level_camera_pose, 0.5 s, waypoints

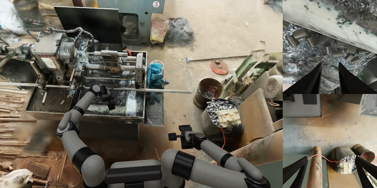R 252 1078 270, -8 99 12, -6 -13 99, 89. L -241 1112 563, -14 97 18, -93 -6 -37, 31. Camera 1223, 0 88 47, 100 0 0
R563770317492599512494487599089 L440778391486597518407494463031

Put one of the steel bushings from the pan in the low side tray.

R563770318 L439795394487597519408495462032
